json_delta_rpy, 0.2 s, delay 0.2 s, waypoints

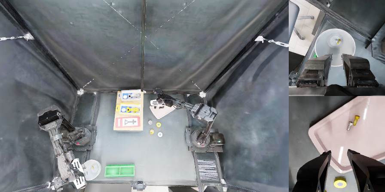R 255 -140 50, 2 6 -100, 6 -100 -6, 27. L -226 350 173, 2 1 -100, 87 50 2, 19. Camera -164 1 1135, 44 -2 -90, 1 -100 3

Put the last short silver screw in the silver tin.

{"right": {"position": {"x": 30.1, "y": -9.7, "z": -4.0}, "rotation": {"roll": -2.9, "pitch": 1.1, "yaw": -16.3}, "grip": 0.45}, "left": {"position": {"x": 0.5, "y": -0.9, "z": -0.6}, "rotation": {"roll": 0.0, "pitch": 0.4, "yaw": 0.2}, "grip": 0.32}}
